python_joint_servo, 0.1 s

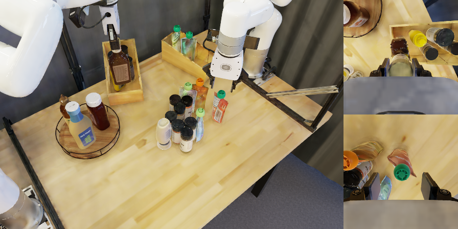R joints 165 25 -150 36 14 59 151, -98 -212 184, 0 0 -100, -82 -57 0, 63. L joints 5 21 25 101 -9 81 -118, 234 10 286, 0 1 -100, 85 -53 0, 36. Camera -526 371 890, 49 -40 -78, -63 -77 0
right.servo_j([2.872, 0.434, -2.622, 0.631, 0.238, 1.035, 2.628])
right.gripper.move(0.063)
left.servo_j([0.082, 0.372, 0.428, 1.766, -0.164, 1.414, -2.053])
left.gripper.move(0.036)

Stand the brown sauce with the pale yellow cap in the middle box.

right.gripper.move(0.064)
left.servo_j([0.082, 0.370, 0.428, 1.769, -0.163, 1.414, -2.053])
left.gripper.move(0.020)
